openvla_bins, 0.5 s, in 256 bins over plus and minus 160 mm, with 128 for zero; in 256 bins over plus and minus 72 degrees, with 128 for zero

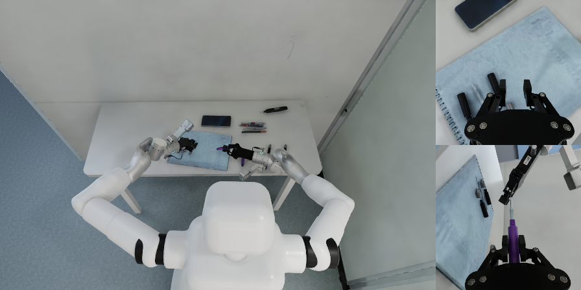R 37 18 1262, -94 -25 22, -1 -65 -76, 14. L -122 -10 1305, 52 -12 85, 73 58 -37, 23. Camera 1179, 1 -54 -84

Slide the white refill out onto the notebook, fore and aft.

128 128 128 128 128 128 0 160 153 83 127 156 171 68
